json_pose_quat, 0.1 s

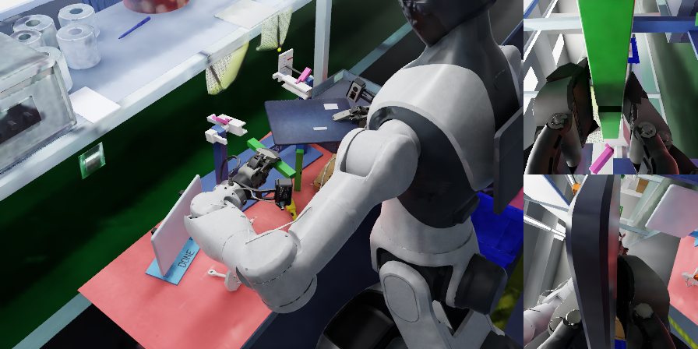R 286 -41 302, 56 82 14, 25 0 -97, 9. L 299 206 312, 13 -99 0, 0 0 -100, 18. Camera -311 890 1140, 49 -52 -69, -73 -69 0
{"right": {"position": [0.286, -0.041, 0.302], "rotation": [0.694, -0.643, 0.127, -0.297], "gripper": 0.009}, "left": {"position": [0.299, 0.206, 0.312], "rotation": [0.045, -0.045, 0.706, -0.705], "gripper": 0.018}}

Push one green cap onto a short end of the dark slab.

{"right": {"position": [0.287, -0.036, 0.305], "rotation": [0.699, -0.653, 0.109, -0.272], "gripper": 0.000}, "left": {"position": [0.299, 0.206, 0.313], "gripper": 0.004}}
